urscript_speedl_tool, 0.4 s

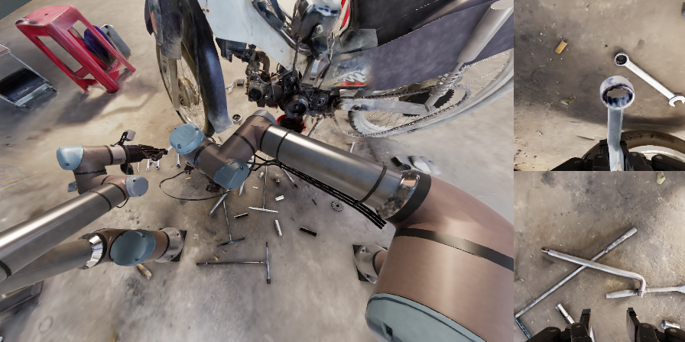R -174 573 210, 3 100 -1, 36 0 93, 40. L -507 594 392, 36 75 55, -84 1 55, 13. Camera 782, -5 91 41, 100 6 0

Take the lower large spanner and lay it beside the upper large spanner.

speedl(in_tool([0.000, 0.000, 0.000, 0.00, 0.00, 0.00]), a=5) # right
rq_move(138) # right
speedl(in_tool([0.084, 0.146, 0.166, -0.60, -0.02, -0.64]), a=5) # left
rq_move(255) # left
